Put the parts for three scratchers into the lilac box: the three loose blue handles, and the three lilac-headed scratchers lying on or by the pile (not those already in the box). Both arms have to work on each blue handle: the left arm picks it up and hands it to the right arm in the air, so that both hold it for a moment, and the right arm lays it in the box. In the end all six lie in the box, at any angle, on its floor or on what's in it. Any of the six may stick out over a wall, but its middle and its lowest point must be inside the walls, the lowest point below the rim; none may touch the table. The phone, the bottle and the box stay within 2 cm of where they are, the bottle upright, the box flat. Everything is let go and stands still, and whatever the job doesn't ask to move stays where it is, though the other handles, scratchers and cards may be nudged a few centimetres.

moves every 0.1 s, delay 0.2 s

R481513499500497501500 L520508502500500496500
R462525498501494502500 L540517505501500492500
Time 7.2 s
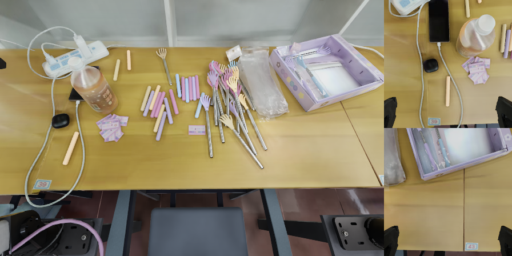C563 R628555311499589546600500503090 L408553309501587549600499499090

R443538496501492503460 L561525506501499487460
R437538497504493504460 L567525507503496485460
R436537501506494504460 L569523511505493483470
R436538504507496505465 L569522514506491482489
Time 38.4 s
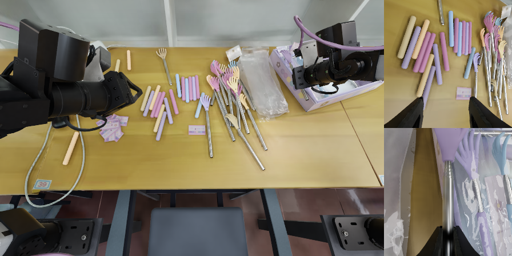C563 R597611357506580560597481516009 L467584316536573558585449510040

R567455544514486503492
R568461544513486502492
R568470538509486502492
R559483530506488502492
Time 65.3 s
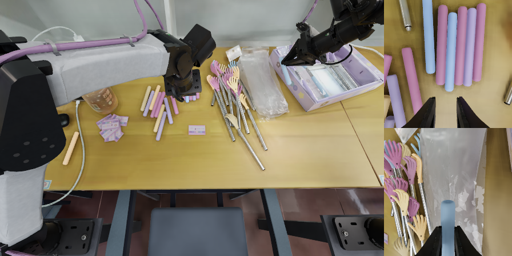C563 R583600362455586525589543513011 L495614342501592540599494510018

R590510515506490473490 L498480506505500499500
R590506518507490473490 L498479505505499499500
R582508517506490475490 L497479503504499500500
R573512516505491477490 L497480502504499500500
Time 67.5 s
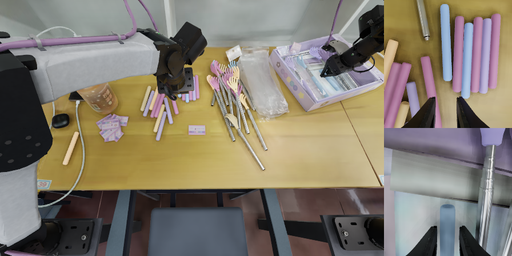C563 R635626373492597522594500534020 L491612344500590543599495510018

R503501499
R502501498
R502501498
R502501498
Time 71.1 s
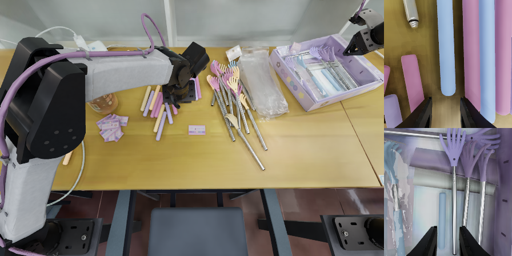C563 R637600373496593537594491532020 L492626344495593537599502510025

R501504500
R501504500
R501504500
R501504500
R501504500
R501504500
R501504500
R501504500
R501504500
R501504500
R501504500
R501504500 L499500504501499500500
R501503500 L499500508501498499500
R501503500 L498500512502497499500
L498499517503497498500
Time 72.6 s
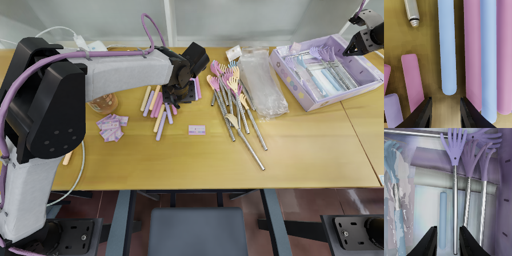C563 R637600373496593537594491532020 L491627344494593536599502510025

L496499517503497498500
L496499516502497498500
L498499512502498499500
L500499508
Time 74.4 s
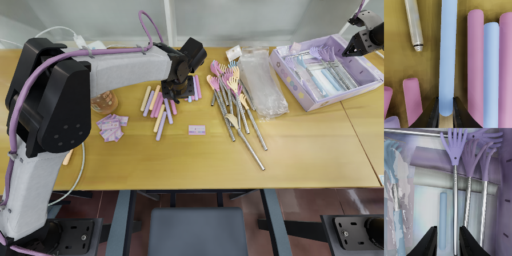C563 R637601373496593537594491532020 L491627350495592538599500513011

R450496487496501512500 L500471499504500497490
R424492480493501518517 L507454495506500492490
R407482475493501523517 L515437492509499487490
R402469473494503525509 L535428486510499478490
R404462472495505526500 L553428482510498471490
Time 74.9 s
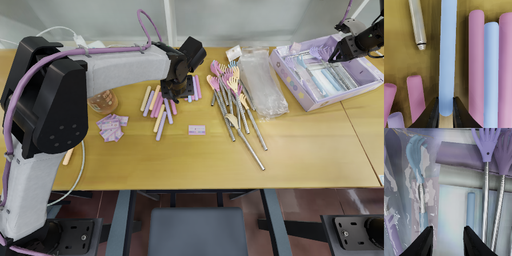C563 R623605370488595529595502532031 L490624349495592539599499514011

R406461472494506527500 L574442472508498464490
R406465471493506528500 L586455465505498460490
R405468471492505528500 L583464465503498461490
R405468472492505528500 L578463470502497461490
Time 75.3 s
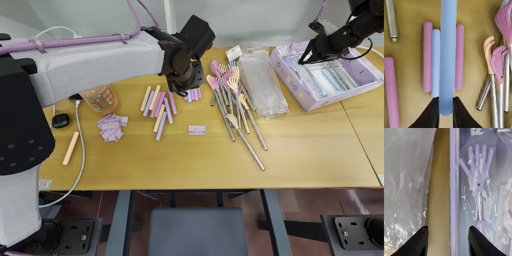C563 R593601362468592523592525529036 L504607344516586548595474515011

R404465474493506529500 L560462481503497467490
R405462475493506529500 L546460488503497472490
R413461478494506528500 L528464494504498480490
R421460482496505526500 L516468498504499486490
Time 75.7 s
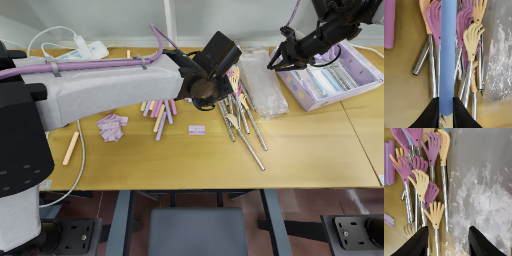C563 R564599353449585514585548521036 L526604334539579548584448518011

R441463488498504522500 L509473498503500490490
R457464493499503518500 L507473497503501492490
R475466498501503513500 L506474496503501493490
R486469499503501509500 L506475496503502493490
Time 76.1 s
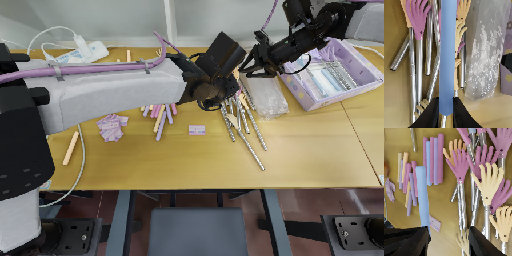C563 R541596346434575510575565513036 L530602334544575549578441520011

R493473500503500507500 L505476498503501494490
R495474498504499506500 L504483499503501496490
R495475497504499505500 L503494499
R496476497504499505500 L501503498
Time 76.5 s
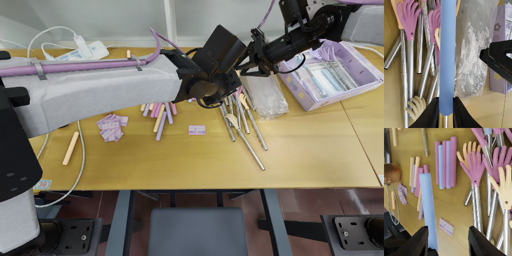C563 R538594347431571511572569509036 L530596334548571551575436519011

R496478498504498504500 L500507497
R497484498503498503500 L500506498
R498494499 L500504500
L499504500
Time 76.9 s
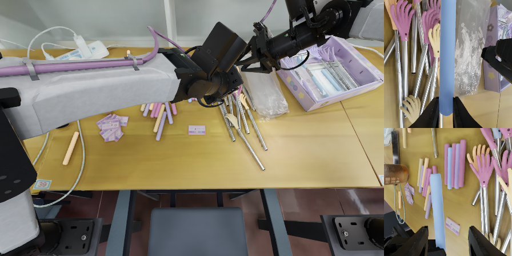C563 R537589346428568513569571511036 L531595334549570552574435517011

L499503500
L499503500
L499503500
L499503500
L499503500
R489508504500499499500 L499503500
R479515507500498499500 L499503500
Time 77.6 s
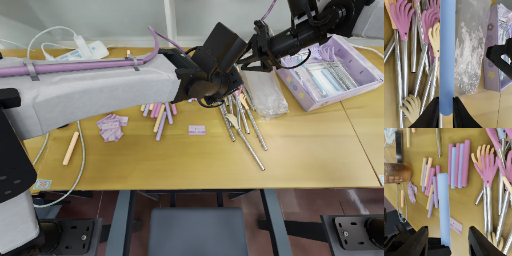C563 R537588346427567513569572512036 L531595333549570551574435517011

R472522509499497498500 L499503500
R472535508497497497500 L499503500
R482536507496499496500 L499503500
R491530505496500496500 L499503500
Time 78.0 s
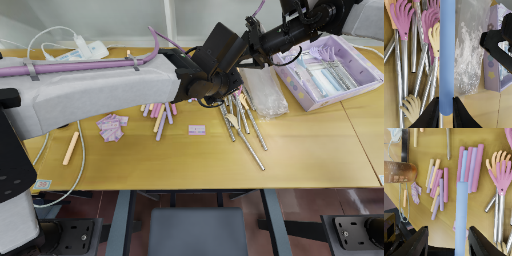C563 R530587347426566512567572518036 L531595333549570551574435517011

R498519506497502497500 L500503500
R501515505498502497500
R501515504498502497500
R502515504498502497500
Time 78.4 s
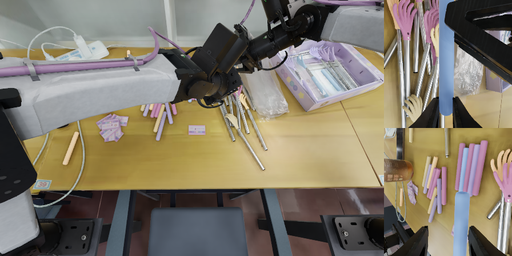C563 R526592348426567509567572518036 L531596333549571551575436518011

R501515504498502497465
R501515504498502497465
R498510500497500500485 L503501499
R497506499 L505496500500502498490
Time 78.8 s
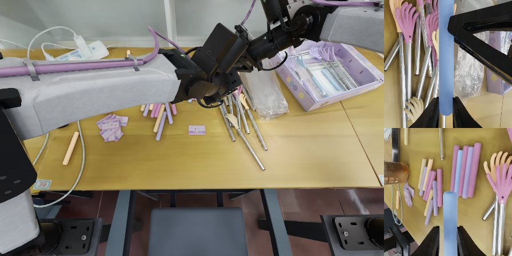C563 R527594349428569510569570517008 L530596334547571552575437518011

R499506499 L504496501
R499506498 L504495501
R500505498 L504494501
R500504499 L504493502
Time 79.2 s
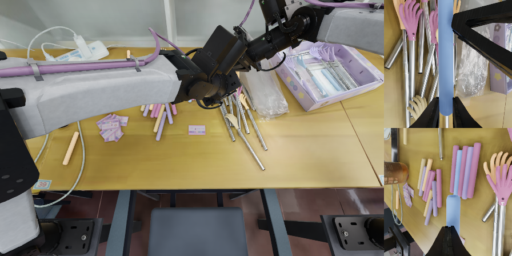C563 R526595349428569510569570516000 L530597333547572551576438519011

R500503499 L504493502
R500503499 L503493502
R501503499 L504493502501501498530
R501502499 L504493502501501498530
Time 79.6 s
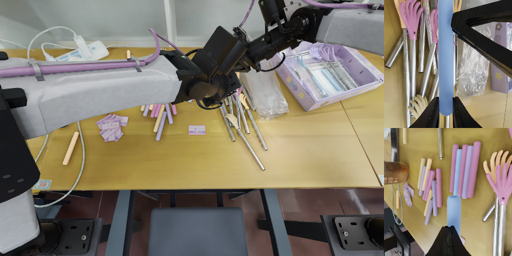C563 R526595349428568509569571516000 L530598333547573551576438519011

R501502499 L502494502501500498522
L495504500
R502498500 L491510498498498504500
R502498500 L491510498498498504500
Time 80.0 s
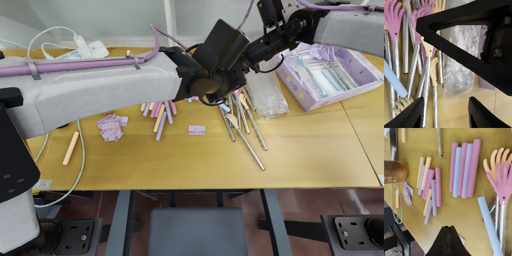C563 R526596349428568508569571515000 L533593334552568551573433515039

R502498500 L483504493498498507500
R502497501 L474498488498499510500
R524495504502501498500 L466498491498501518500
R547494506503501497500 L463492496499504523500
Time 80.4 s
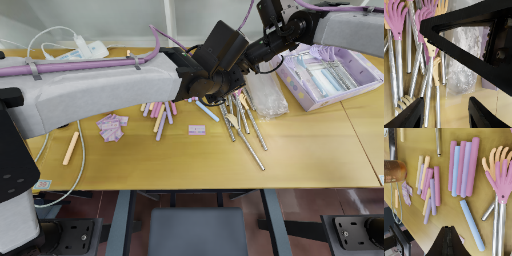C563 R526597348428569507569571515000 L532595333550570550575435516039

R569494508505500493500 L463499507500507531478
R585487514508500490500 L463509515500509538478
R588483517512498486500 L453530519499508541488
R587488514513495481500 L441554516496507543500
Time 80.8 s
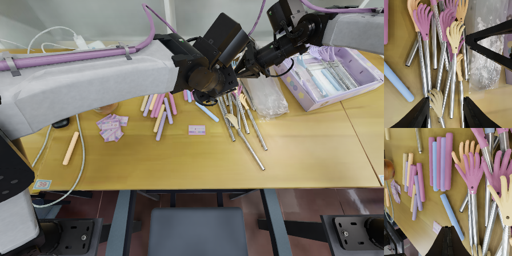C563 R539601350431572507573568512000 L525593332538579548587451512024

R587496511513494476500 L432561510494506537500
R588499511513494474500 L434549512496504528500
R590497514513494474500 L446534510498503517500
R592493516514494473500 L460522508500502510500
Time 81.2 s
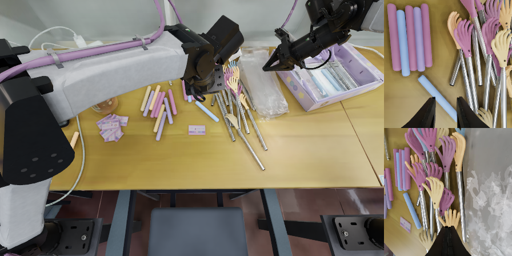C563 R565602356443581514582554518000 L512605338513588545598483505018

R593491517514494473500 L479505506502502504500
R593491517514494472500 L492491506504501500500
R592492517514494472500 L498483506504500499500
R592492518513494472500 L498483504504500499500
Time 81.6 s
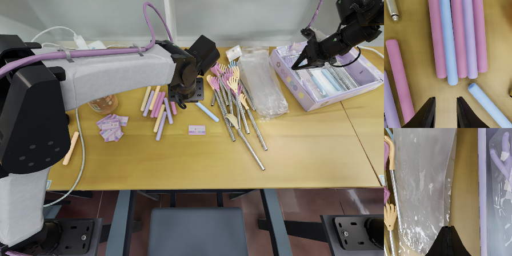C563 R593605361462590521591532524000 L499617340502591540600496504018

R583498517510494475500 L497485502503499499500
R575504517508495477500 L497485502503499499500
R555519514503495482500 L497487502
R540535511498496487500 L497493501
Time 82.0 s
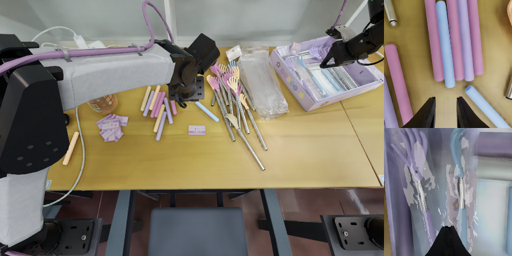C563 R619606365482594529595509529000 L500615340504591542600495503018

R523546506493496492500 L497500500
R515547503492497495500 L497504499
R511535502493498496500 L497504499
R511524502496499497500 L498504499
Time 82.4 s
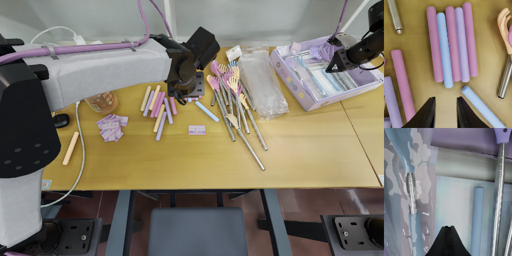C563 R628617367491596526595500532000 L500612341504589545600494503018

R510513503498500497500 L498503499
R510507503498500497500 L498503500
R510504502499500497500 L498502500
R509503501
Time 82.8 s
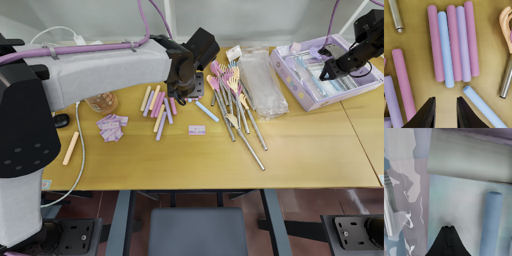C563 R629626367491597522594502533000 L499612341504590544600494503018

R509503498498500498500
R509503498498500498500
R509503498498500498518
R509503498498500497518
R508503498498501498514
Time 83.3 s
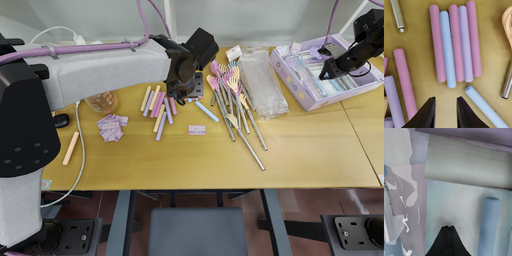C563 R629626368491597522594501534003 L499612341504590544600494503018

R506502498
R503502497
R502502497
R501502497
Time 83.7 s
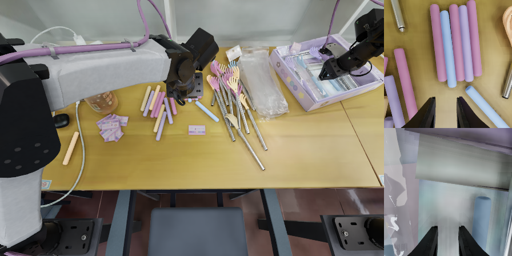C563 R631626369492597522594500533018 L499612341503590544600495503018

R500502497
R500502498
R500502498
R500502498
R500502498
R500502498
